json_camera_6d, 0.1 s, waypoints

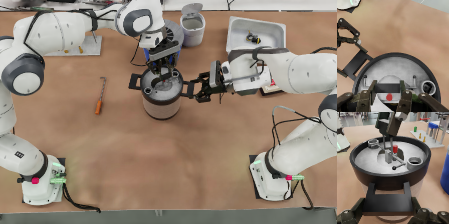R 100 -103 1221, -85 11 51, 14 -89 42, 77. L -12 -155 1146, 18 76 63, -90 39 -21, 41. Camera 1250, 2 -42 -91
{"right": {"position": [0.100, -0.103, 1.221], "rotation": [-0.504, -0.434, -0.747, 0.143, -0.895, 0.423], "gripper": 0.077}, "left": {"position": [-0.012, -0.155, 1.146], "rotation": [0.400, 0.528, -0.749, -0.899, 0.387, -0.207], "gripper": 0.041}}

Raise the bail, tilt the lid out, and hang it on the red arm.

{"right": {"position": [0.101, -0.103, 1.221], "rotation": [-0.508, -0.432, -0.745, 0.136, -0.894, 0.426], "gripper": 0.038}, "left": {"position": [-0.020, -0.146, 1.147], "rotation": [0.533, 0.459, -0.711, -0.809, 0.522, -0.269], "gripper": 0.001}}
